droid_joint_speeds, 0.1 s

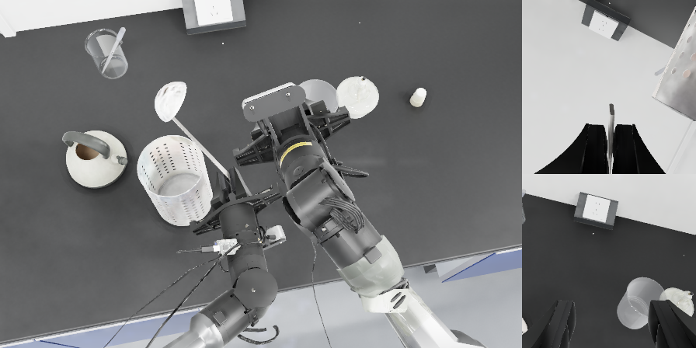R joints 27 96 -103 -28 55 20, 445 -153 355, 82 -1 -57, 14 -96 22, 45. L joints -60 122 -94 87 58 48, 422 -61 214, 97 2 -24, -12 92 -38, 3. Camera 98 -55 990, 38 -7 -92, -19 -98 0

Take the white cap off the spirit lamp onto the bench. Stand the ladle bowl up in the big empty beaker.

[0.47, -0.03, -0.06, -0.39, 0.18, 0.36, 0.55, -0.01, 0.02, -0.04, -0.02, 0.03, 0.02, 1.00]
